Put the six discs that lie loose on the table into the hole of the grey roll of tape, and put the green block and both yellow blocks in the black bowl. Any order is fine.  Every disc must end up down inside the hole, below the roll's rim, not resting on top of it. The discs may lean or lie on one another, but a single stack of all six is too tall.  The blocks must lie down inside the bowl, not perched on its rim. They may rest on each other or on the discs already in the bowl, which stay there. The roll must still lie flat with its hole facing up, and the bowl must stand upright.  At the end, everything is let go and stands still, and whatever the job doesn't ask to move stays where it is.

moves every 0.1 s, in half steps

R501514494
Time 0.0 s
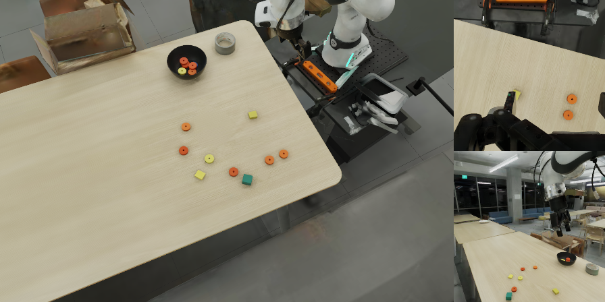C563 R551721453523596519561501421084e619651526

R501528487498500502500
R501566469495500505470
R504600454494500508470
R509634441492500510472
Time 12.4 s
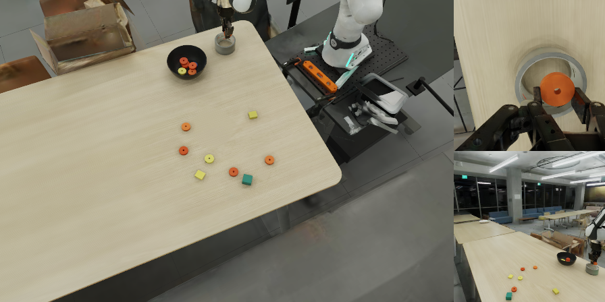C563 R499804552501600499530499405035e583660534

R498538500
R494556499
R492570500
R490578502
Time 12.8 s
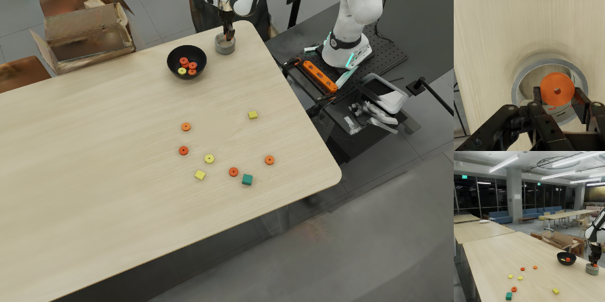C563 R500808551501600499530499405035e581661534

R493572504
R493562506
R493546506
R493534506
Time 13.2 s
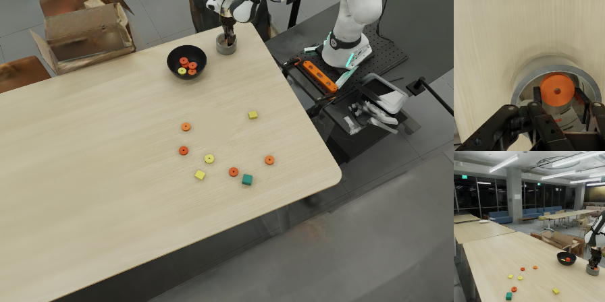C563 R501815552502600500530499405035e577664534

R491524504
R491518504
R490516502
R490516502
R490516502
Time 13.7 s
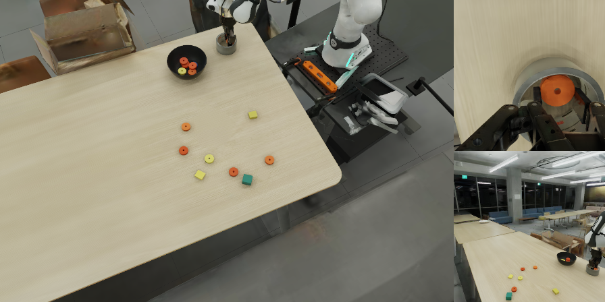C563 R501816552501600500530499405035e576665534

R490516500
R492516502500500502514
R494512501500500502505
R494508501500500500505
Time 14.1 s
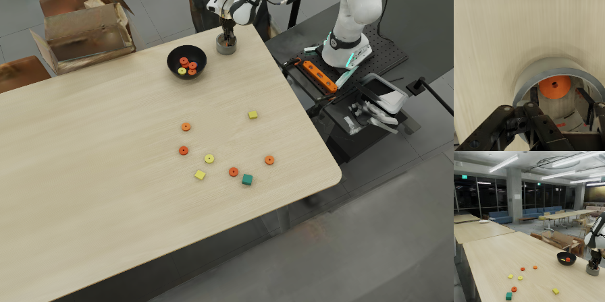C563 R501818552500600500530500405040e575666534

R494502501
R494498501
R494496499
R496498499
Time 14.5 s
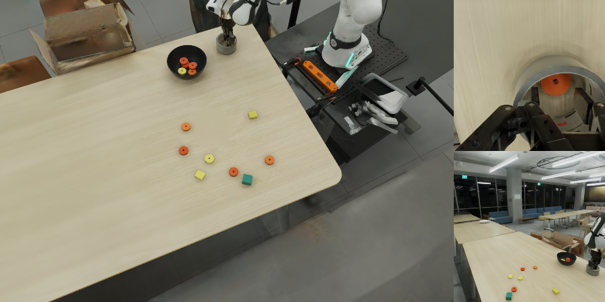C563 R500818552500600500530500405039e574666534

hold
hold
hold
hold
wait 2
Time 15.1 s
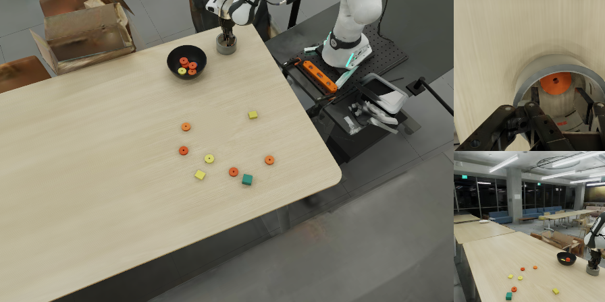C563 R500818552500600500530500405039e574666534

hold
hold
R500484500
R500468500
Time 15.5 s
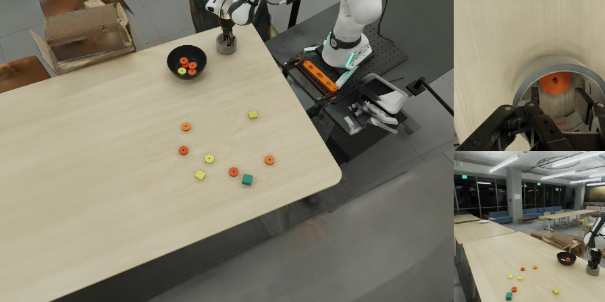C563 R500818552501600499530499405039e574666534

R500436500
R502406500
R497398478
R494402456
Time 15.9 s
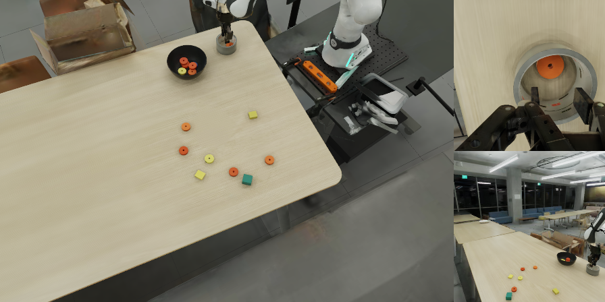C563 R498810551501600498530498405039e578663535

R482430412504502501515
R471458379506504501515
R461480353506504501512
R452494343506504499500
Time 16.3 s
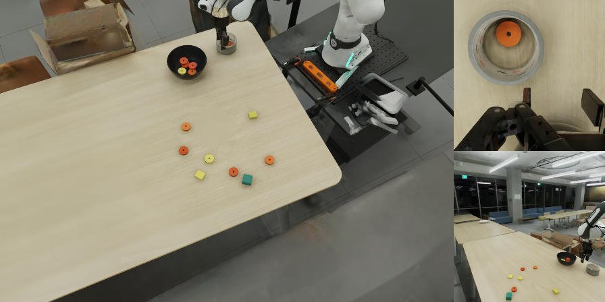C563 R494801535500600497530497405055e583660530

R446500342506504499500
R439506348508504498500
R434514351508504498500
R430520352508504500500
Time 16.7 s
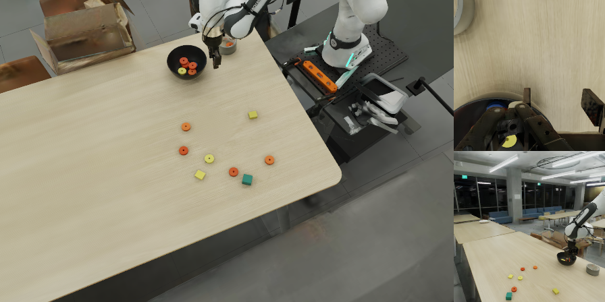C563 R485800505500600496530496405055e578664522

R427530350508504500500
R427538348508504500500
R424546347508504500500
R422552347510504500500
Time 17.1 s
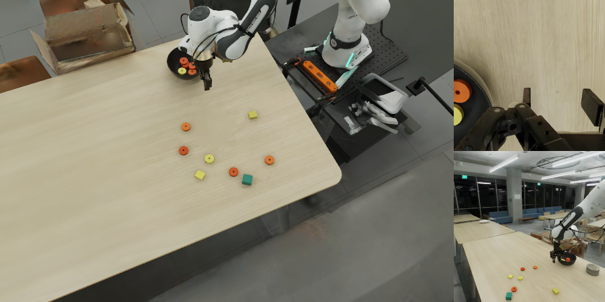C563 R477804480501600496529496405055e570672513

R420552346510506500500
R418550344511506502500
R420542356509504504500
R423534370509504504500
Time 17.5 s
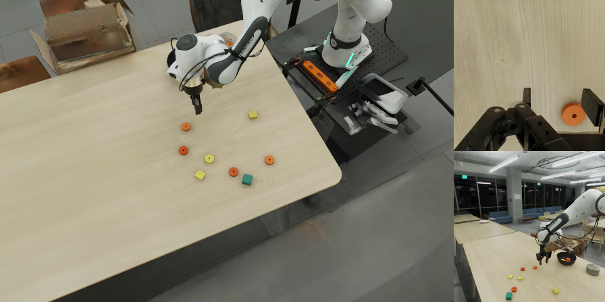C563 R469810456502600496529496404055e562685502

R436524406509504504500
R446516434509504504500
R460510468509504504500
R471504488509504504500
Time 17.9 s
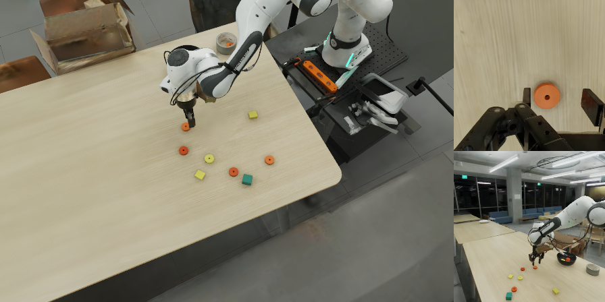C563 R463812445503600496528495404055e558695497

R480502501509504504500
R485500505510504506500
R487500507510504506500
R490500508510504506500
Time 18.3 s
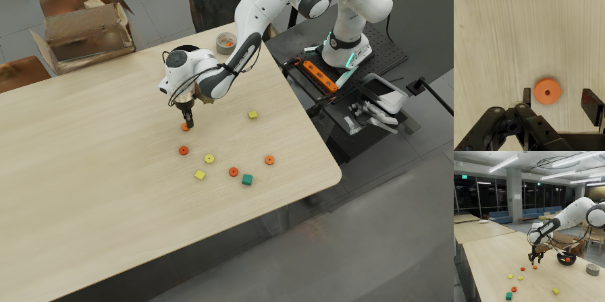C563 R462812445502600497528497404055e558697497

R493500506507502505500
R497502503
hold
hold
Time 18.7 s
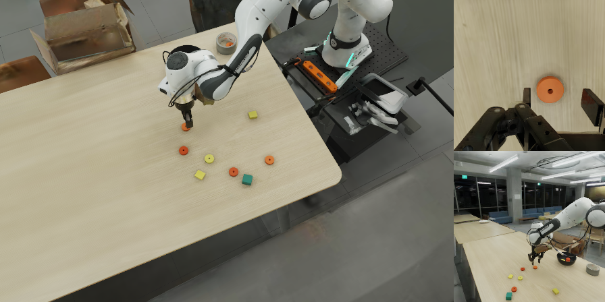C563 R461813445500600500527500404055e558697496

hold
hold
hold
hold
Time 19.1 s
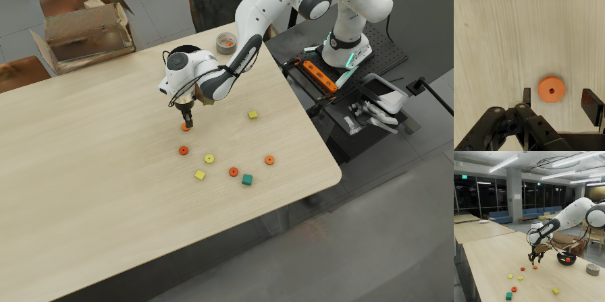C563 R461813445500600500527500404055e558697496

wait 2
R498506498
R497512497
R497528497
R497542497
R495546497
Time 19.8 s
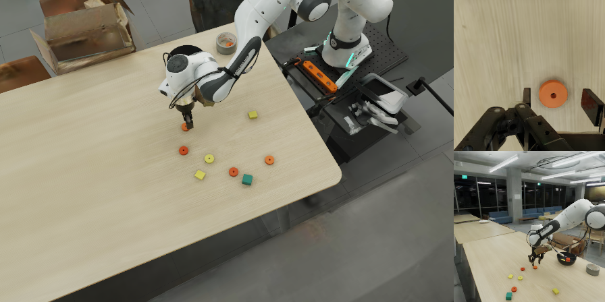C563 R462816446501600501527501404055e557699496

R493546495
R492536494
R492526494
R492516494
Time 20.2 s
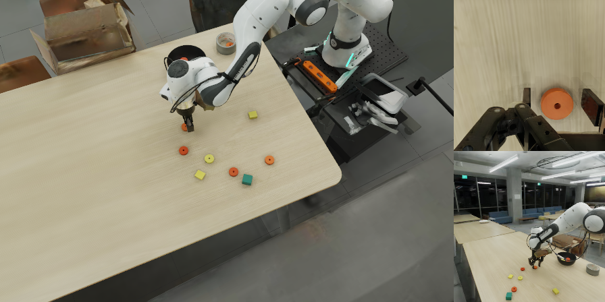C563 R462821446501600501527501404055e556702495

R492508494
R493504495
R495502495
R495500495
R495502495
R495502495
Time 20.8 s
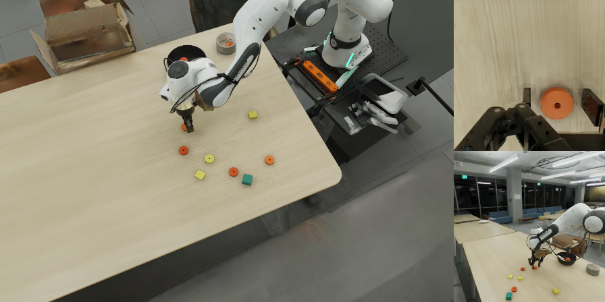C563 R461822446501600501527501404055e556703495

R497502497
hold
hold
hold
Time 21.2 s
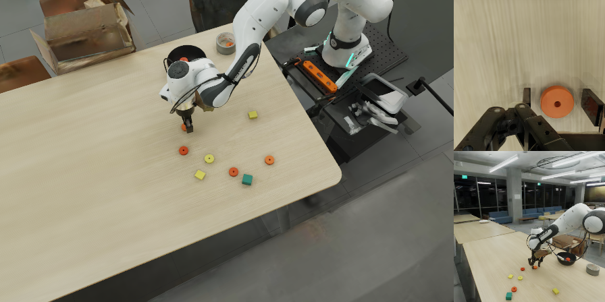C563 R461822445500600500527501404055e556703495

hold
hold
R502500500500500498460
R502500500500500498460
R502500500500500498460
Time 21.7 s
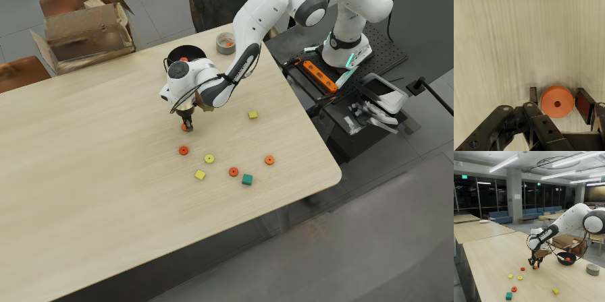C563 R461822445500600500527501404039e556703495

R502500500500500498460
R502500500500500498466
R502500500500500498466
R502500500500500498466
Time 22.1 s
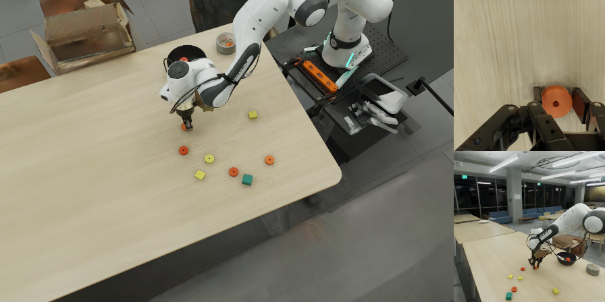C563 R461822445500600500527501404035e556703495

hold
hold
hold
hold
hold
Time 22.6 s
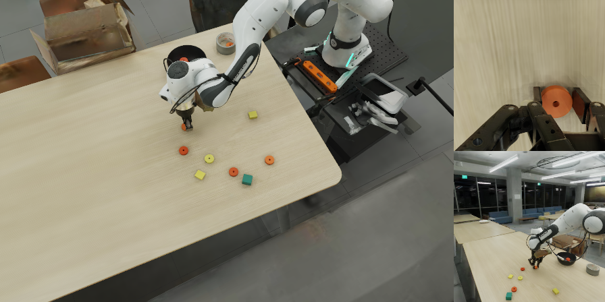C563 R461822445500600501527501404035e556703495

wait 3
R500486500
R500472500
R501436506
R505404511
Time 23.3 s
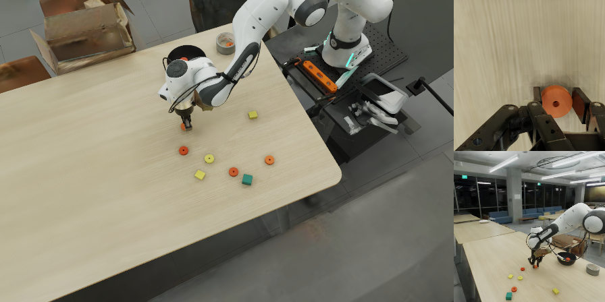C563 R460820445500600500527500404035e556702495

R520388543
R532382571
R555408617
R575432651
